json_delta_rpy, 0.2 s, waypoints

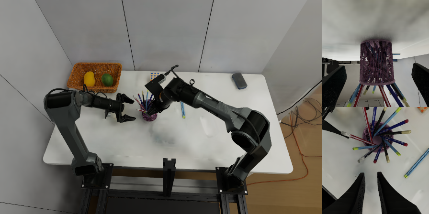R 256 31 208, 26 30 -92, 75 -66 0, 19. L 317 170 72, 13 -80 -58, 99 17 -2, 100. Camera -191 -8 916, 53 3 -85, 3 -100 -1

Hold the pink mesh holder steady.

{"right": {"position": {"x": 10.5, "y": -5.2, "z": -3.7}, "rotation": {"roll": 2.8, "pitch": 2.8, "yaw": -3.7}, "grip": 0.18}, "left": {"position": {"x": 1.1, "y": -13.8, "z": -5.7}, "rotation": {"roll": -1.8, "pitch": -0.1, "yaw": -0.1}}}
